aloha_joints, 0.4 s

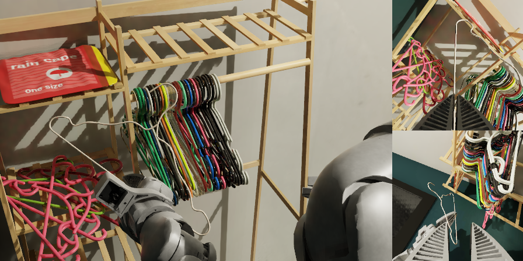R joints -137 -39 8 -128 84 -8 46, 271 -87 178, 67 73 12, 36 -18 -92, 37. L joints 121 37 -32 -152 -99 19 28, 464 240 220, 90 -25 -35, 5 -75 66, 4. Camera -220 573 824, 68 -50 -54, -59 -81 0
[2.116, 0.652, -0.563, -2.649, -1.736, 0.338, 0.493, 0.03, -2.395, -0.679, 0.148, -2.226, 1.464, -0.135, 0.798, 0.31]

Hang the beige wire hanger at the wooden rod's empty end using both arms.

[2.116, 0.652, -0.563, -2.649, -1.736, 0.338, 0.493, 0.00, -2.423, -0.672, 0.094, -2.197, 1.535, -0.177, 0.781, 0.32]
